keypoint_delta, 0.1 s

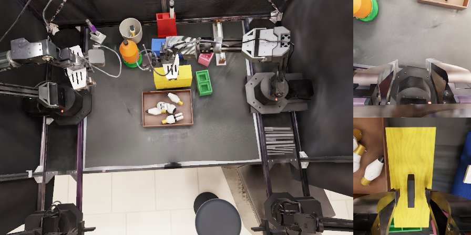R -18 891 382, 0 100 0, -9 0 100, 36. L -320 766 303, 14 99 3, 21 0 -98, 42. Camera 1020, 0 98 19, 100 0 0

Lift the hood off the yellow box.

R501503500500500496499500505 L500500500501500495499500504
